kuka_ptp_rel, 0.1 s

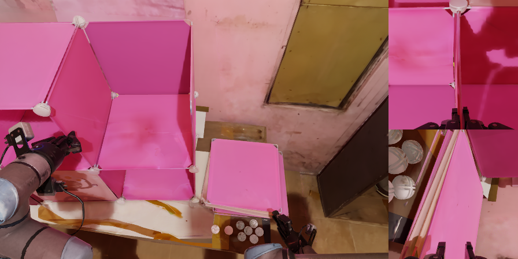R joints 6 -23 125 -334 32 139, 372 -358 104, 82 39 -42, 38 18 91, 26. L joints 77 -133 137 -147 -73 -11, 405 370 580, 82 10 -57, -12 99 0, 6. Camera 85 -34 1187, 53 6 -84, 11 -99 0

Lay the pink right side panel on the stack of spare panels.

R: PTP_REL {A1 0.03, A2 -0.03, A3 0.00, A4 -0.05, A5 -0.01, A6 0.09}
R: GRIP(25.8)
L: GRIP(0.1)
